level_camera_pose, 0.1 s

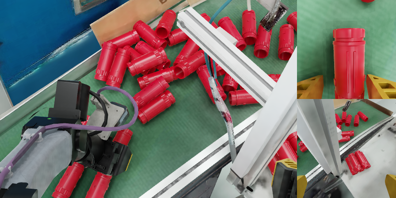R 225 466 181, 5 54 84, 100 1 -6, 93. L -77 752 326, 36 89 27, 86 -21 -46, 48. Camera 777, 0 85 52, 100 0 0
R556616295505554584600501494093 L481688332536589527586479454048

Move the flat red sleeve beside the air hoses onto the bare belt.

R556616295504554584600501494093 L480686336537586535586481453049
